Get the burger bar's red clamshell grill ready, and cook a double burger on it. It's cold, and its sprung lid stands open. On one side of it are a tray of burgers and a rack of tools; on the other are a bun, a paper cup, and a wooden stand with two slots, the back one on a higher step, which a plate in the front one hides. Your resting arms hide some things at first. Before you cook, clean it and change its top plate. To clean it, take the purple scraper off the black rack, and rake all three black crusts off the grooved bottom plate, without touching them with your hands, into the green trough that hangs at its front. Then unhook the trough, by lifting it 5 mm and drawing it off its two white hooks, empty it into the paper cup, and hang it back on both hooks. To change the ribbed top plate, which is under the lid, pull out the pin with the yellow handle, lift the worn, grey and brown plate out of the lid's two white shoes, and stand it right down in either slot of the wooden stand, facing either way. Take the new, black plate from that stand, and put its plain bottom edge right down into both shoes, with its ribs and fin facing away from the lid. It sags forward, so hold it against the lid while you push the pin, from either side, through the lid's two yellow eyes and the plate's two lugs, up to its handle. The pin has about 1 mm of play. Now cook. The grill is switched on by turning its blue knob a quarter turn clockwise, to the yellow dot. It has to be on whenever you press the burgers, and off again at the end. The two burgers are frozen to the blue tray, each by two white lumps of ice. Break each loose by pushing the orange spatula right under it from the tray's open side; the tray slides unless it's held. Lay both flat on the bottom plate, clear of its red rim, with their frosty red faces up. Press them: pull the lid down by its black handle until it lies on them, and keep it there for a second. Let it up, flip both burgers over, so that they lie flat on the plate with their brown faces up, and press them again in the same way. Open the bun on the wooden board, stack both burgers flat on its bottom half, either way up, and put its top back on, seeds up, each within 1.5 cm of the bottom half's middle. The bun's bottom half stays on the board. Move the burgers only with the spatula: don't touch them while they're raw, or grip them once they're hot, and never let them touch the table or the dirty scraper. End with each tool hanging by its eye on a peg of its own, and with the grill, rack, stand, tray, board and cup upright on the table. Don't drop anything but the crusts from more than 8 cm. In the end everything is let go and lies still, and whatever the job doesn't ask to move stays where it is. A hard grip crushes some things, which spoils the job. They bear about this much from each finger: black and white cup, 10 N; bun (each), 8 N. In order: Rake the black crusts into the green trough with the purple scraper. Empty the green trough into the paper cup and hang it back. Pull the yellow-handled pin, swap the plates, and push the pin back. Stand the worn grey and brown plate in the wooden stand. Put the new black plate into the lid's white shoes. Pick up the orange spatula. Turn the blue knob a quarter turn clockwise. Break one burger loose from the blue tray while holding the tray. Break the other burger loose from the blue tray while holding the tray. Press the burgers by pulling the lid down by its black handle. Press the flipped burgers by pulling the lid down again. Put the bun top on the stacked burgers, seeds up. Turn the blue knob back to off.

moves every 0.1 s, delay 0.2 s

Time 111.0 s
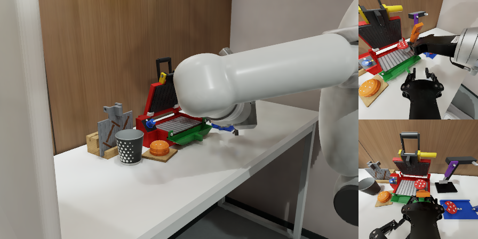C519 R521581544422536552556501583016e639551552 L532591521487539591599500515032e512534393

R497509502498500496490e499506496 L495497490
R498507502497501496490 L495497490
R498505502498500496490 L496497492
R497503502498500498490 L496498493
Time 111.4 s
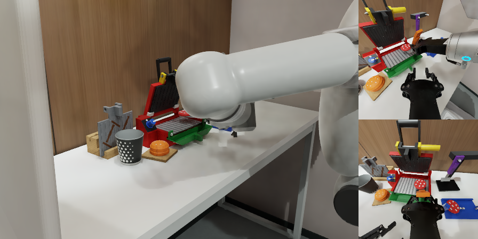C519 R520586544424541550556501583016e639553551 L531590516487538591599500514032e512533387

R498504502498500498490 L496498493
R498504501498500497490 L496498493501500500500
R498502501499500497490 L497498494
L497499496
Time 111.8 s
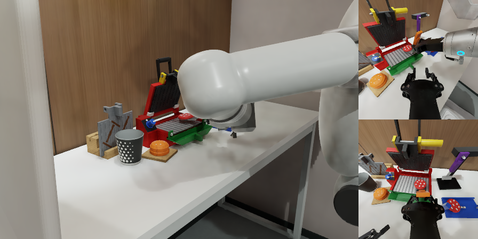C519 R519588545426546549556501583016e638553551 L530590513487538592599500514032e513532384

L499499499
hold
hold
hold
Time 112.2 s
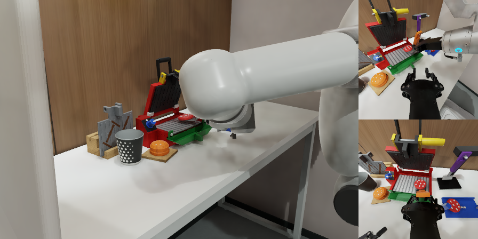C519 R519588545427548549556501583016e637552551 L529589512487538592599500514032e514531382

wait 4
R498499501497500497490
R495498502495500494490
R493494503495501494490
R495493503496501494490
R495493503496500494490
R495494503496500494490
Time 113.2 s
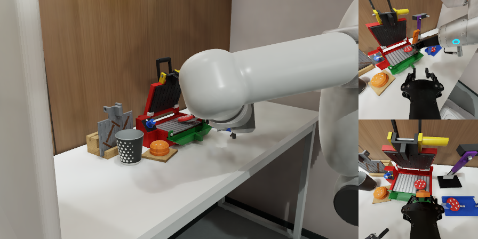C519 R517588545432557545556501583016e634550551 L529589512487537592599500514032e514531382

R495494504496500495490
R495495503496500495490
R498496502497500496490e493486502
R500496500498500497490e495485503
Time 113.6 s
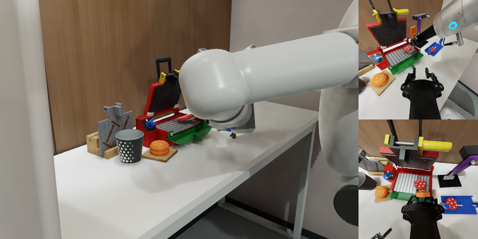C519 R516586546437566542556501583016e630547551 L529589512487537592599500514032e514531382

R503496499498500496490
R506497498498500495490
R510497493498500497490
R513498491498500498490
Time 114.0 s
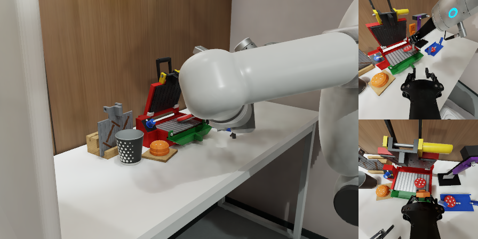C519 R516585546441571539556501583016e629542552 L529589512487537592599500514032e514531382

R515500490500500501490e509489507
R514501491502500503490e510488508
R513501493503499503490
R509501496
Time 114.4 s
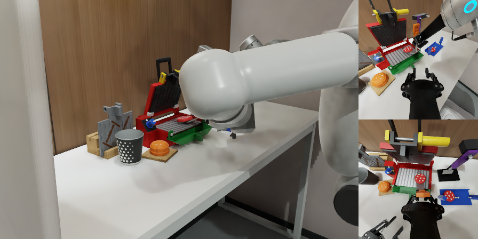C519 R521584542442572538557502582016e630540553 L529589512487537592599500514032e514531382

R508501496502500502490
R507500496503500504490e505491504
R507500495503500504490e505488505
R507498498503500503490
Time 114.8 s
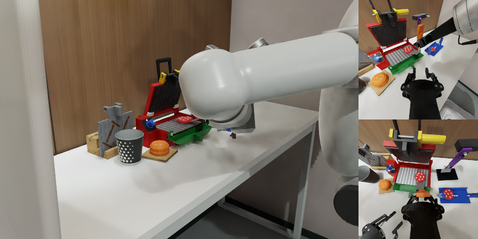C519 R525584540439568540556502583016e633539555 L529589512487537592599500514032e514531382

R507498497503500504490
R506499497502500503490
R504502497e502494502
R502502500e500493502
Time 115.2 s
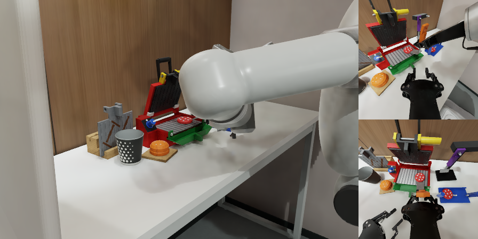C519 R527582539435562543556502583016e635537556 L529589512487537592599500514032e514531382

hold
hold
hold
hold
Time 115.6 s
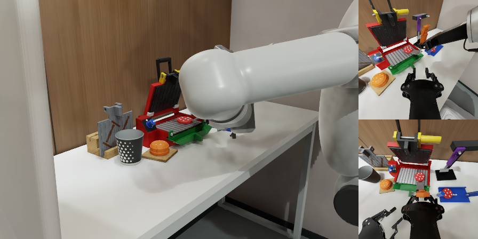C519 R527583539435562544556501583016e636536556 L529589512487537592599500514032e514531382

hold
R513504494501499501490
R526508488
R533513485501499501490
R520508490
R522509495501499501490e513495505
R529509499502499503490e520494506
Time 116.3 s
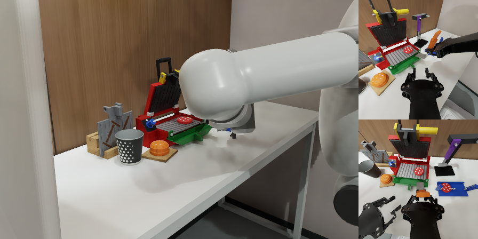C519 R536585534433560544555501583016e641537558 L529589512487537592599500514032e514531382

R528510499503499502490
R526510507503500503490 L504503514
R528511515503501504490 L508506528499500500500
R530513519503502504490 L512507535498500500500
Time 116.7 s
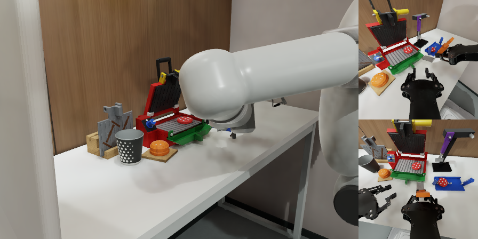C519 R546588534430556545554501584016e649536559 L529589513486537592599500515032e513532384

R528512521503501504490 L511508534
R527512524503501504490 L512508534499500499500
R527511526503502505490 L512508533
R518508515502501503490 L508504521
